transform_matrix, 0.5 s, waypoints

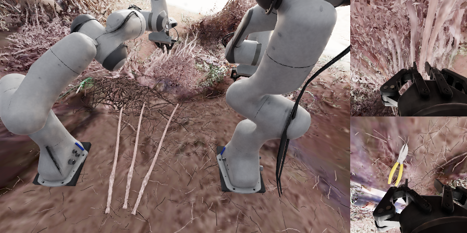R 421 -466 110, 13 -3 -99, 24 97 0, 70. L 726 -22 126, 19 -7 -98, 28 96 -1, 28. Camera -406 -126 773, 65 3 -76, 3 -100 0
right matrix: -0.961 0.242 0.131 0.421 0.241 0.970 -0.029 -0.466 -0.134 0.004 -0.991 0.110; gripper: 0.070
left matrix: -0.941 0.279 0.191 0.726 0.271 0.960 -0.068 -0.022 -0.202 -0.012 -0.979 0.126; gripper: 0.028

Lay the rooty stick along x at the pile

right matrix: -0.955 0.260 0.140 0.395 0.257 0.966 -0.040 -0.381 -0.146 -0.002 -0.989 0.115; gripper: 0.064
left matrix: -0.941 0.279 0.191 0.708 0.272 0.960 -0.066 0.019 -0.202 -0.010 -0.979 0.191
